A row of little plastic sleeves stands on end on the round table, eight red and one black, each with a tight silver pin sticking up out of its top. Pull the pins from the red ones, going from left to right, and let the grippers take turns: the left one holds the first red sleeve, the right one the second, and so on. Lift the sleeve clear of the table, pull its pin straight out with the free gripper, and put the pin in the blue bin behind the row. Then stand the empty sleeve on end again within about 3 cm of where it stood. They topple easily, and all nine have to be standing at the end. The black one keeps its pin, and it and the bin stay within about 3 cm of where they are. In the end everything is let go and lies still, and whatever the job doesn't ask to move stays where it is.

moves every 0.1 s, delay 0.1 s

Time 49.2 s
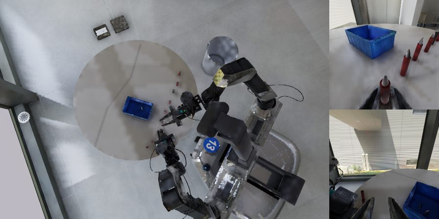C580 R494733274414533461459500591021 L492763268467560573591500541012

R496503498499494503500 L499499499500500500491
R496503497498494503500 L499493499500501500491
R496503498498494503500 L499486499500502500491
R495503498499494503500 L497476501501506501491
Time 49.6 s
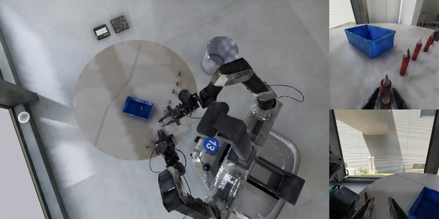C580 R493733273416528453451500587021 L492763268468560573591500540010

R495503498499495502500 L496470502502510501491
R497503499499497501500 L494477501502506501491
R498503499499498501500 L492479501502505501491
R498503498499497501500 L494482502501507501491
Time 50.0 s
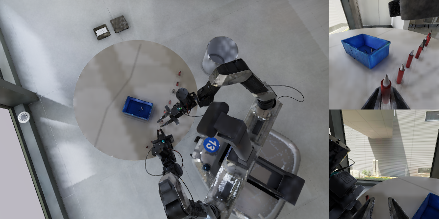C580 R492733272419523447445500584021 L492755269477560577596499529010

R498503498 L492483502500507501491
R498503499500498500500 L493485502501505501491
R499502498 L493488501501503501491
R498503499500499500500 L495492501500503500491
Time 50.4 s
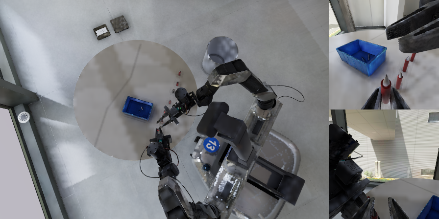C580 R491733272420521444442500582021 L491750270484560579598499520010

R499502498499498500500 L494492502500503500491
R499503498 L494492502500503501491
R499503499500499500500 L494492502500503501491
R499503498 L496494501
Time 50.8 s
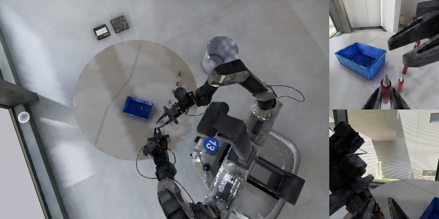C580 R491733272421520442441500581021 L489747270488560579599499515010

R499503499 L497496500
R500502499
hold
hold
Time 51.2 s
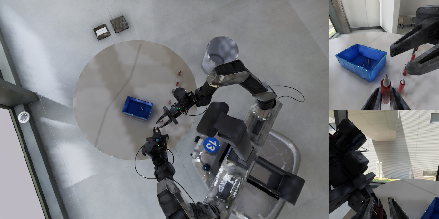C580 R490733272421520442441500580021 L488746271489560579599500515010

hold
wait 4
R497502496
R494505493
R492506491
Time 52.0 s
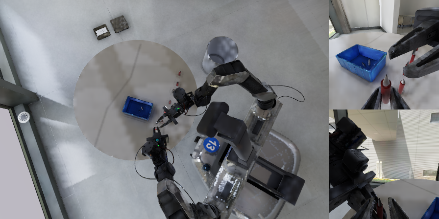C580 R490734271421520442441500580021 L488746271489560579599500514010

R493505490
R493503491
R494502493
R497502495500500500487
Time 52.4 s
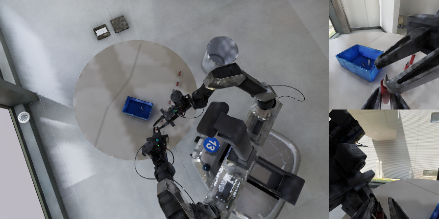C580 R487736269421521442441500580021 L488746271489560579599500514010

R499504497500500500487
R500502498499499501493
hold
R500500500500500500492
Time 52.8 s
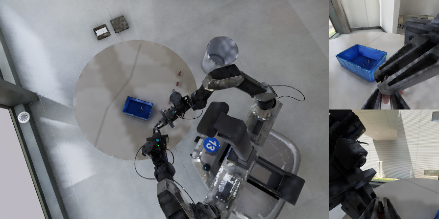C580 R486737267422521441440500580008 L488746271488560579599500515010

R499500500500501500492
R499495500
R500492500
R500484500
